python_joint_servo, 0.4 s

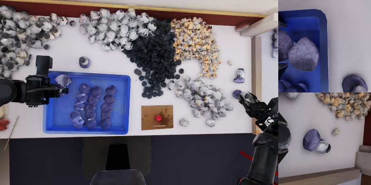R joints 17 -44 -25 -51 -16 3 50, 285 -669 55, 67 12 -73, 17 -99 0, 41. L joints -42 61 -75 -99 125 46 55, 314 273 72, 0 0 -100, -6 -100 0, 65. Camera 322 -5 854, -2 -12 -99, 0 -99 12
right.servo_j([0.290, -0.770, -0.429, -0.893, -0.275, 0.058, 0.870])
right.gripper.move(0.041)
left.servo_j([-0.739, 1.059, -1.313, -1.732, 2.184, 0.803, 0.961])
left.gripper.move(0.065)

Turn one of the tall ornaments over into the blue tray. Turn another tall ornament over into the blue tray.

right.servo_j([0.519, -0.792, -0.605, -1.249, -0.367, 0.292, 0.866])
right.gripper.move(0.030)
left.servo_j([-0.774, 1.137, -1.271, -1.846, 2.327, 0.810, 1.020])
left.gripper.move(0.068)
